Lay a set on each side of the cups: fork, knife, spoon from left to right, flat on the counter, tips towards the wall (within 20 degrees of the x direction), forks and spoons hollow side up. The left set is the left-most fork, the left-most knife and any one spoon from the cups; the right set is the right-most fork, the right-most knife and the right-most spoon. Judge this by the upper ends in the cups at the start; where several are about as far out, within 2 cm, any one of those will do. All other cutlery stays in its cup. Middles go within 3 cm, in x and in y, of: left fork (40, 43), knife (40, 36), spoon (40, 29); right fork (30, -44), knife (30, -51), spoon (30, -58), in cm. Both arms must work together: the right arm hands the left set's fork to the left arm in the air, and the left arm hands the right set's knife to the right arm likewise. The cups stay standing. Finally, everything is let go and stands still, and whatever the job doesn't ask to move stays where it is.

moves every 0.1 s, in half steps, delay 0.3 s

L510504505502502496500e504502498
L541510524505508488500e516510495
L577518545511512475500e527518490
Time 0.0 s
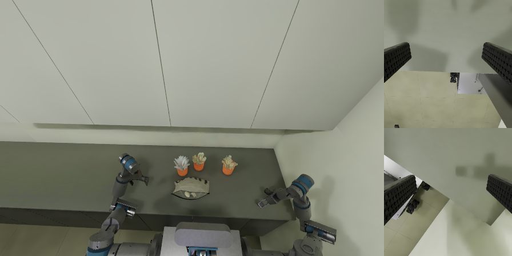C547 R607769338497597523584490553092e645745295 L404777369499600503600501497093e385747325

L608520566518516465500e539528484
L627518579524518461500e551534479
L634512588528516458500e557536475
L630504594532514458500e560534470
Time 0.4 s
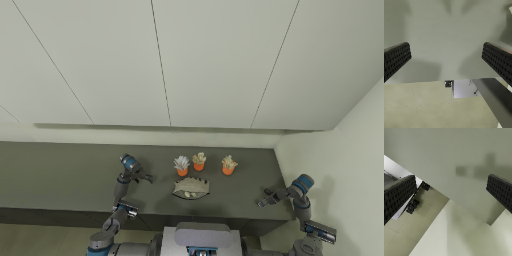C547 R607769338497597523584490553092e645745295 L415780376512599508599489489093e389750323

L618498595534510462500e562532468
L598492590532504466500e560528466
L577490582530502472500e554522469
L556490569527500478500e546518473
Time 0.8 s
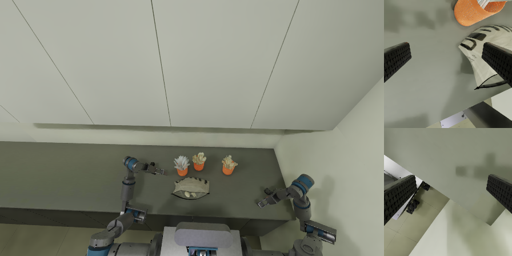C547 R607769338497597523584490553092e645745295 L442782395542587525590465472093e400757318

L537490552519498485500e537512478
L520492531511496489500e523506487
L509494511506498496500e510504493
L502496502
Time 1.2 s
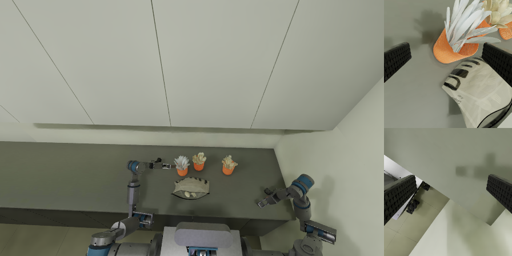C547 R607769338497597523584490553092e645745295 L456781411557572541582457462093e410762312

L502496502
L502496502
L502494502
L502496502
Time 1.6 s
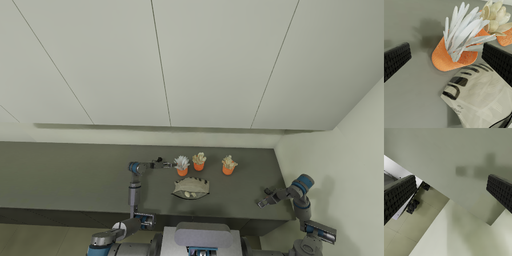C547 R607769338497597523584490553092e645745295 L458781413558569544581456462093e413762310

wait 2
L500500500500500498494
L500502502500500498494
L502502504500498498489
L502504502500498498489e474506496
L502504502500500498489e468506494
L500506502500500498489
L500504502500500498489
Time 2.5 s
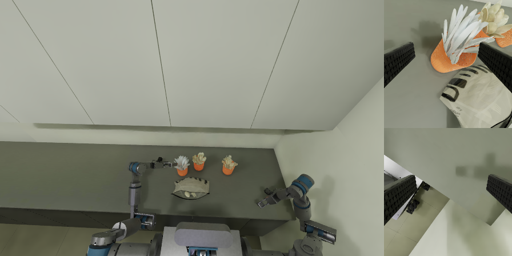C547 R607769338497597523584490553092e645745295 L458781414559568545581455462082e412763310

L502504502500500498489
L502504502502498498489
L500504502502498498489e482504493
L500504502500500498489e476502495
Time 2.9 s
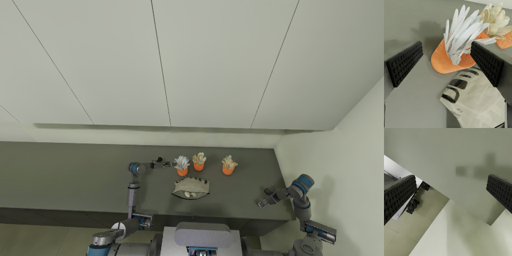C547 R607769338497597523584490553092e645745295 L458782414559567545580454462066e409763309

L500504502500500498489
L502504502500498498489
L502504502500498498489
L502504502500500496489
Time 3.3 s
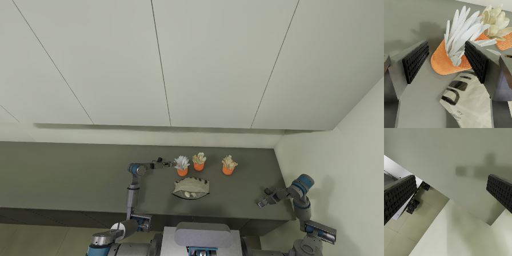C547 R607769338497597523584490553092e645745295 L458782415560566546580453462049e407764308

L502504502500500496489e488502497
L502504504500500498489e486502497
L500506504500500498489
L500504502500498498489
